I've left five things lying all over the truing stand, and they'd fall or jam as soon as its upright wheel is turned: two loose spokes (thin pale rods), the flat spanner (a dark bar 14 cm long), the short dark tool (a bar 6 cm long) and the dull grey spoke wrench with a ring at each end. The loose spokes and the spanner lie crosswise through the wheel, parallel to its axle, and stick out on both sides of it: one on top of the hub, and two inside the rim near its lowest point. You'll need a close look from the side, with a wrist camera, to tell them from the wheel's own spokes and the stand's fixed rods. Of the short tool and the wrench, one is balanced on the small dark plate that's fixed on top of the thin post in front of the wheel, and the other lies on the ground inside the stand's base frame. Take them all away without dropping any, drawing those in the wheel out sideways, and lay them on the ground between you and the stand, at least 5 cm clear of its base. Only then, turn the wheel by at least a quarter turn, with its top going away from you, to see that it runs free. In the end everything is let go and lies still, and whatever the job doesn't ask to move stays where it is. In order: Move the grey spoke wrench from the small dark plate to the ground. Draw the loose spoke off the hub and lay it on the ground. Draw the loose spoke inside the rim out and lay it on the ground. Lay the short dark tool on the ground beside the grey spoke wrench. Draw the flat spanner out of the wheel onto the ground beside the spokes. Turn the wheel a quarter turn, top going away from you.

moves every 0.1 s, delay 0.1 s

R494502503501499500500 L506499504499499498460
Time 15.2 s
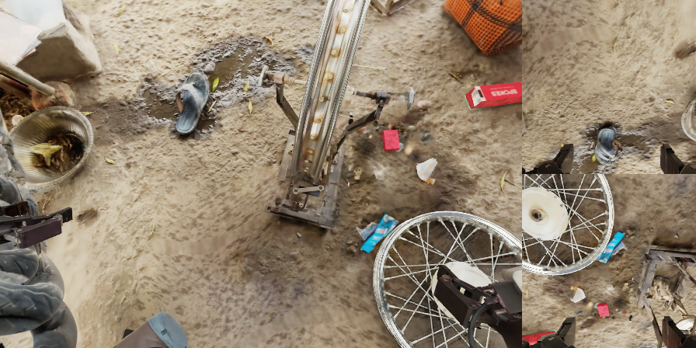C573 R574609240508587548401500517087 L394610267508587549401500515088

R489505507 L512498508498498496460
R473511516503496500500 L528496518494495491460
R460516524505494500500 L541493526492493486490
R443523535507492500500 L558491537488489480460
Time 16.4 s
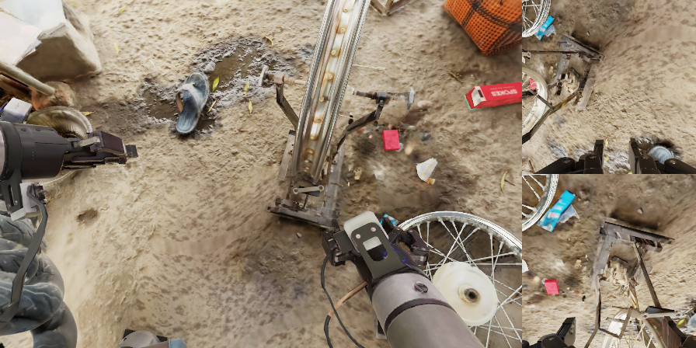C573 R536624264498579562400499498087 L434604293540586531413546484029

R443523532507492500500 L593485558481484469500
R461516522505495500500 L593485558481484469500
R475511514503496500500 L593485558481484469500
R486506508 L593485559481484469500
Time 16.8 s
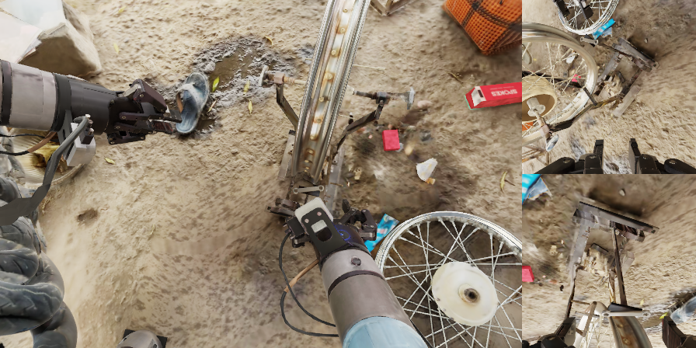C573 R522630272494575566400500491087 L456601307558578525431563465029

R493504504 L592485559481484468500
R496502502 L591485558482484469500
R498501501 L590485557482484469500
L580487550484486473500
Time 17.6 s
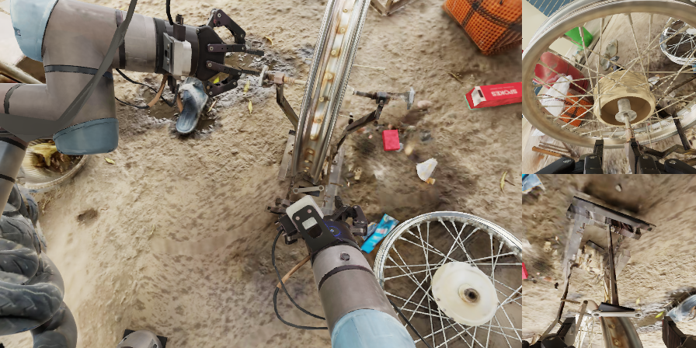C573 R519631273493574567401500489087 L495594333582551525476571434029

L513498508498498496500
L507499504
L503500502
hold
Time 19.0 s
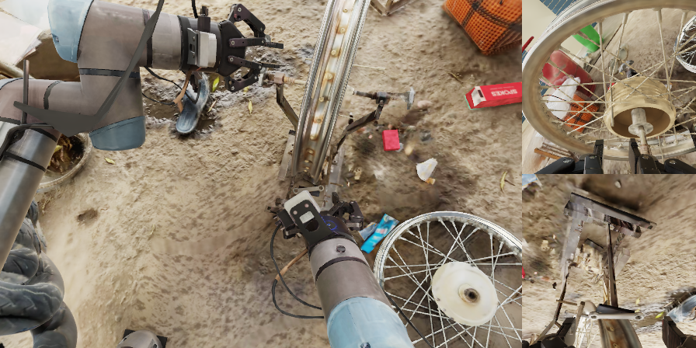C573 R518633277492574567401500489087 L504595335584548526481570431029

R499522520 L538508501
R499518516 L535509502500498500500
R499515513 L532509503
R500511509499500500460 L526509504
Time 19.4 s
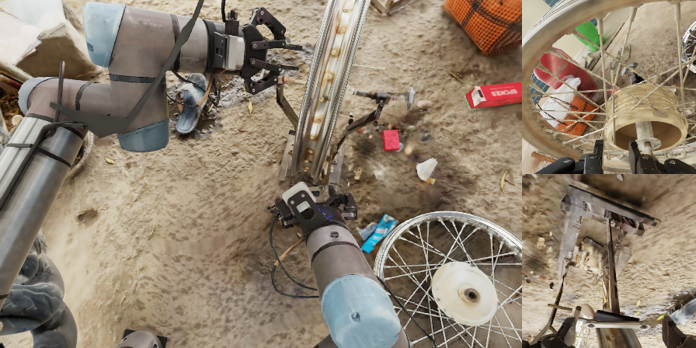C573 R518638281492574567401500488087 L513597335584547527483570431029

R500508506499500500460 L521508505
R501505503500500500460 L515506504
R501502502 L511504503
R501500501500500500460 L507502502500500500472
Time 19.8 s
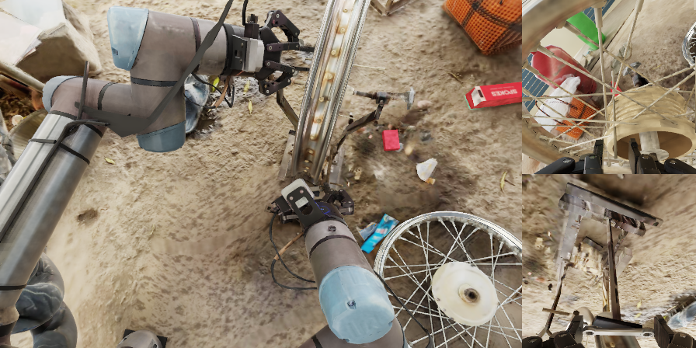C573 R518641283492574566401500488072 L518599336584547527483570431029

R501500500500500500460 L504500501500500500472
R501498498500500500460 L502499501500500500472
R500496496500500500460
R499491488 L500499500501500499484
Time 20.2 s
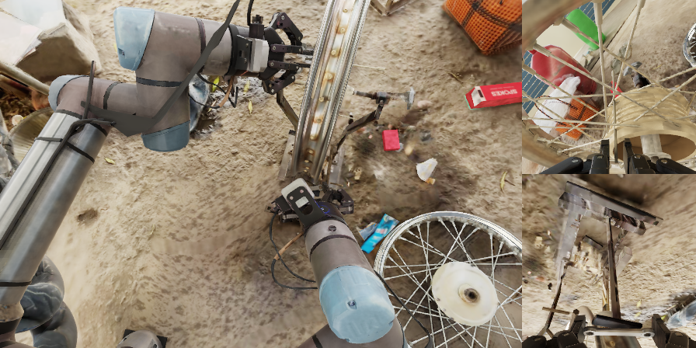C573 R518640283492574566401500488070 L519600337584548527483570431011

R498486481
R498484473
R498484468 L498500500
R499487470 L494500501
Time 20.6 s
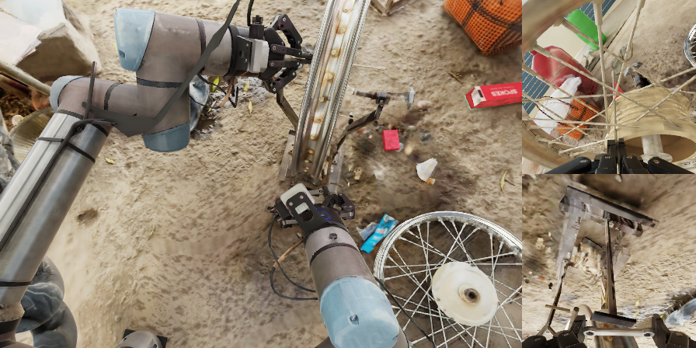C573 R517637279492574567401500488070 L520600337584547528483571431004

R499489474 L490499501
R500493482 L482499503
R500496488 L475499504
R501498493 L467500506
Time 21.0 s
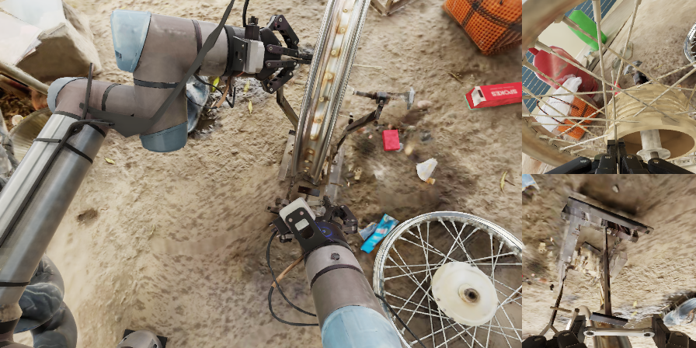C573 R517634273492574567401500488070 L517600337584546528484571431004

R501500496 L461500508
R501500498 L457500510
L454500512
L452499512
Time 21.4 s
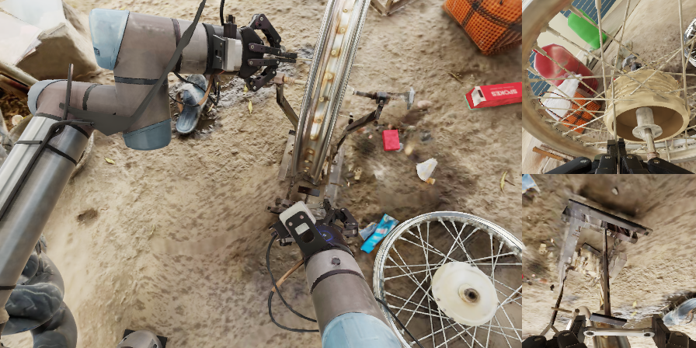C573 R517634272492574567401500488070 L509601339584547528484571431004

L452499513
L451500513
L450500513
L454500512
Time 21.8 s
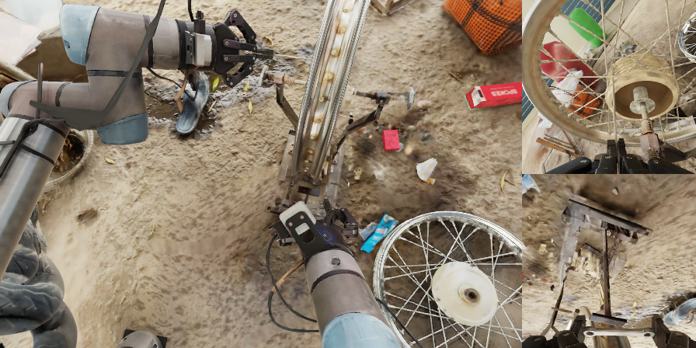C573 R517634272492574567401500488070 L498601342584547528484571431004

L458500511
L469499508
L478499506
L486498503
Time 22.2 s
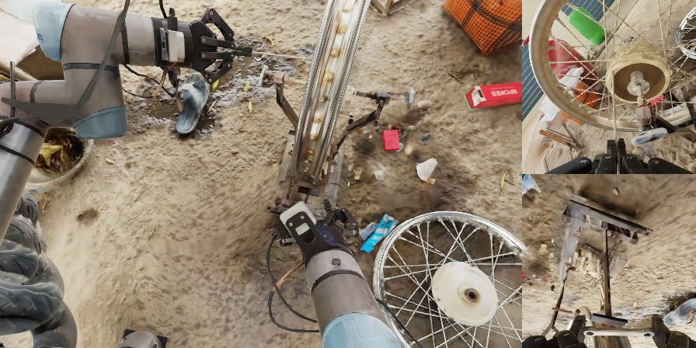C573 R517634272492574567401500488070 L488602345584547528484570431004

L492497502
L496496500
L498496500
L499496500
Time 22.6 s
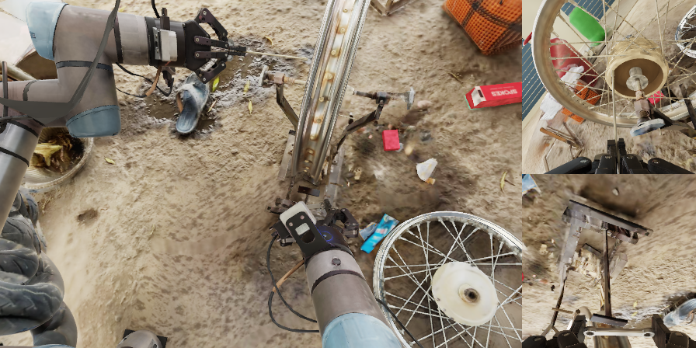C573 R517634272492574567401500488070 L485602346584547528484570431004

L499496500
L499496500
L499497499
L500497499
L500498499
hold
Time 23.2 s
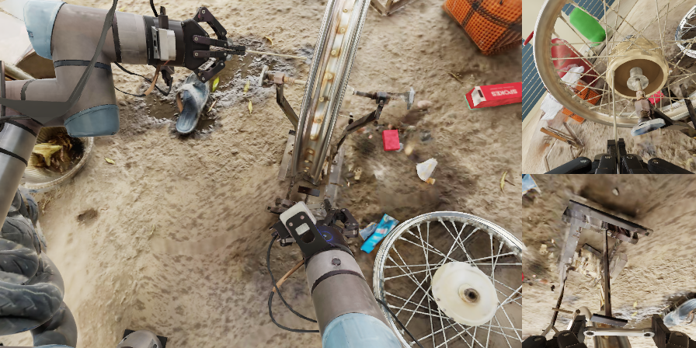C573 R517634272492574567401500488070 L485601346584547528484571431004

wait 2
R501503498500498500490 L498500493499500501497
R502507495499497500490 L495501487498500501497
R504515488499492500490 L488504470495500502497
R507522482499488499490 L482508455493500503497
R509531474499483499490 L477518439490500505497
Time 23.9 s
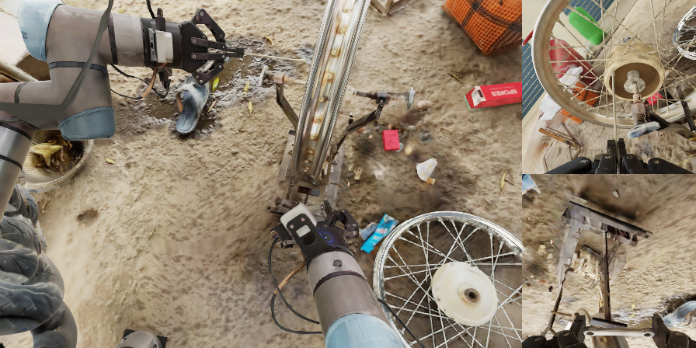C573 R517636271490575566401500485070 L484601343584548527483569430004

R511538469498479499490 L474527428488500506497
R513543465498477499490 L475543425486501506497
R513546462498475499490 L478556426486501506497
R514547462498474499490 L481570429485501506497
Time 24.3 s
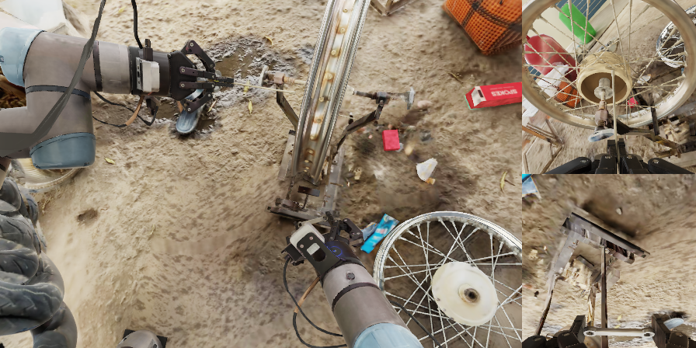C573 R520644264481576562405501469070 L478606327582553522480562424004

R513548462498474498490 L484579433485501507497
R513550464498474498490 L486586435485500507497
R513552467498474498490 L487589436485500507497
R512554470498474499490 L488591437485500507497
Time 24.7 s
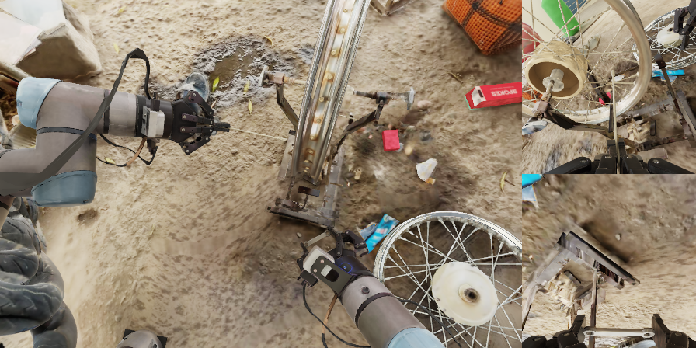C573 R523656255469577555414501450070 L474624311579560515477551417004

R512557473498474499490 L488591437485500507497
R512558476498473499490 L488591437485501507497
R511558477498473499490 L489590437485501507497
R511559478498473499490 L492587434485501507497
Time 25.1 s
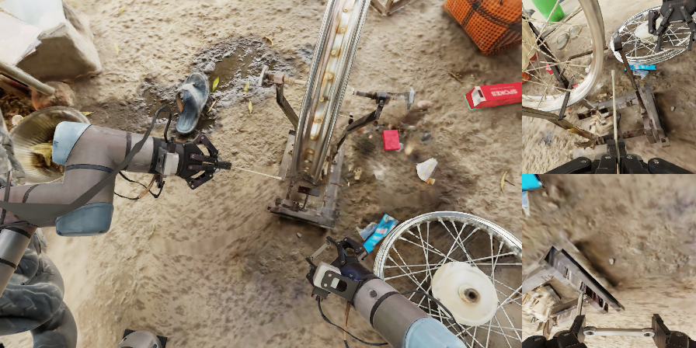C573 R525669249459579546427501432070 L471645296575565507474539412004

R511559478498474499490 L496584431485501506497
R511559478498474499490 L502579426485500506497
R511559478498474499490 L508575421485500506497
R511557479498476499490 L513571417485500507497
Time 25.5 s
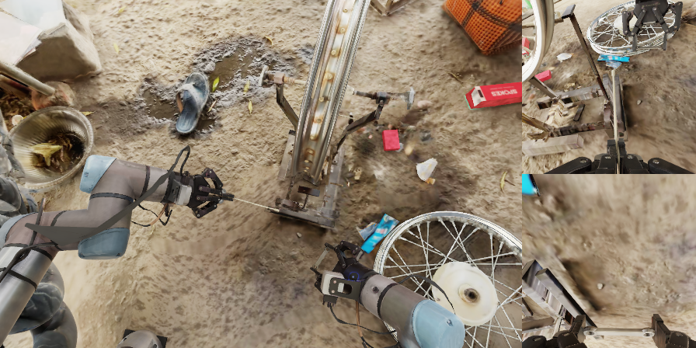C573 R528683244451580534444501417070 L470665280572570498472527408004

R510555481498478499490 L516568415485500507497
R508550485499482499490 L518566414485501507497
R506545488499486500490 L518565414485501507497
R504539492499491500490 L517563421487501506497
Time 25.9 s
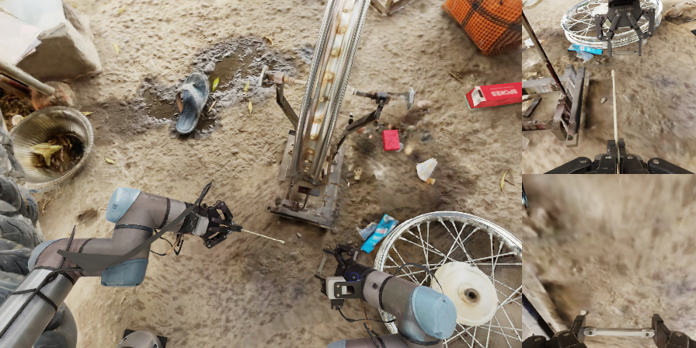C573 R530696239446581523460500408070 L474682260568573489471514405004

R503534495500495500490 L515562429488501506497
R502529497 L511558445491500504497
R501525498 L508555459493500503497
R501520499 L505547474495500502497
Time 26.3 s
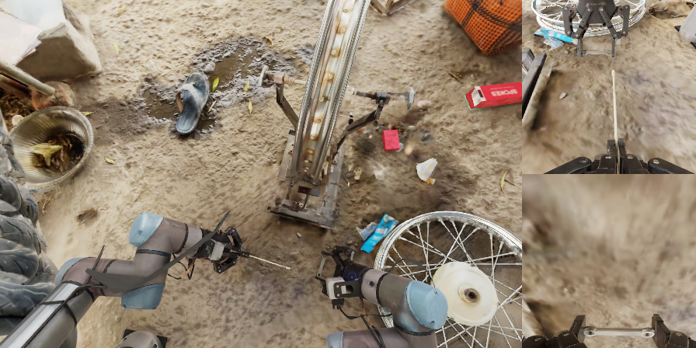C573 R531705238445581520466500406070 L478696244565574482470503405004

R500517499 L503540484497500501497
R500513499 L501531491
R500510499 L500523494
R500507499499500500518 L500515496499500501516
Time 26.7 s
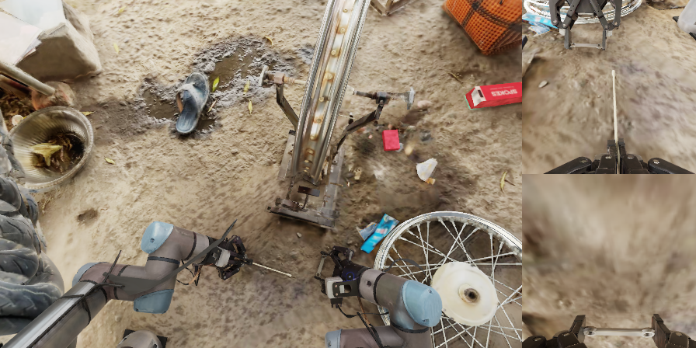C573 R531709238445581520466500406070 L479706239564574480470500405004

R500504500499500500518 L500510497499500501516
R500502500499500500518 L500506498499500501516
R500501500500500500518 L500504498499500500516
R500501500500500500515 L500503498500500500507
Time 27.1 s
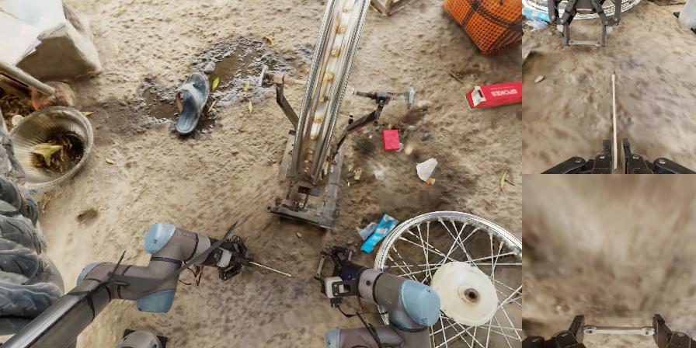C573 R531710238445581520466500406079 L479708239564575480470500405017

L500502498
L500502498
hold
hold
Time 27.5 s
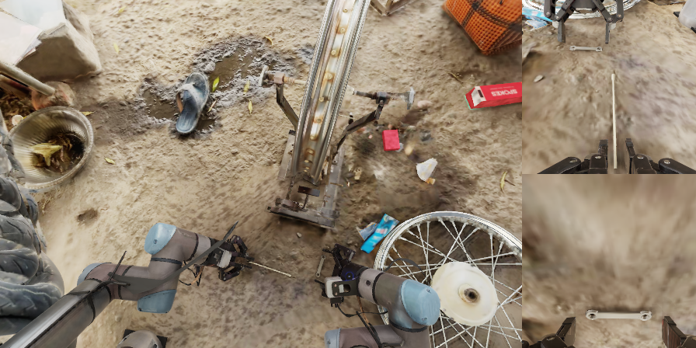C573 R531710238445581520466500406087 L479709239564575480470500405020

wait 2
R502497499 L498498500
R503493499 L497495500
R507485502 L495486507
R510477506500501500500 L494478514499500499500
